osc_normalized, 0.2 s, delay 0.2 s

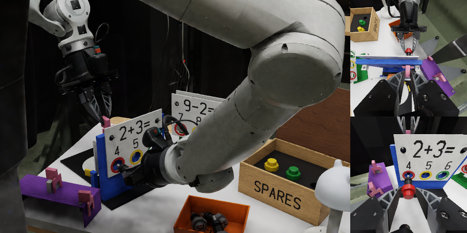R 310 -106 94, 39 77 -50, 89 -46 0, 33. L 361 -8 194, -20 -41 -89, -89 46 0, 9. Camera -434 -465 611, 86 30 -42, 33 -94 0

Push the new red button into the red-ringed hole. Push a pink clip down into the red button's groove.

[-0.004, 0.001, -0.004, 0.000, 0.000, 0.000, 1.00, 0.003, 0.000, -0.027, 0.000, 0.000, 0.000, 1.00]
